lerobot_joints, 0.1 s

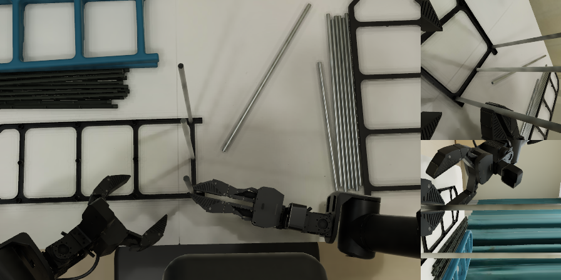R joints -27 -36 106 -67 -29 -63 -1, 226 47 109, 24 97 0, 97 -24 0, 8. L joints 41 67 -21 -125 27 4 4, 228 146 67, 52 -56 -64, -74 -67 -1, 108. Camera 158 21 1156, 17 0 -99, -2 -100 0
{"right_j1.pos": -27.3, "right_j2.pos": -36.0, "right_j3.pos": 105.5, "right_j4.pos": -67.2, "right_j5.pos": -29.2, "right_j6.pos": -62.6, "right_j7.pos": -1.4, "right_grip.pos": 8, "left_j1.pos": 41.1, "left_j2.pos": 66.5, "left_j3.pos": -21.4, "left_j4.pos": -124.9, "left_j5.pos": 27.1, "left_j6.pos": 4.1, "left_j7.pos": 4.0, "left_grip.pos": 100}

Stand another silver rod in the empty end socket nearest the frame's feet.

{"right_j1.pos": -27.5, "right_j2.pos": -36.4, "right_j3.pos": 105.6, "right_j4.pos": -68.1, "right_j5.pos": -29.4, "right_j6.pos": -61.6, "right_j7.pos": -1.4, "right_grip.pos": 28, "left_j1.pos": 41.1, "left_j2.pos": 66.5, "left_j3.pos": -21.4, "left_j4.pos": -124.9, "left_j5.pos": 27.1, "left_j6.pos": 4.1, "left_j7.pos": 4.0, "left_grip.pos": 100}
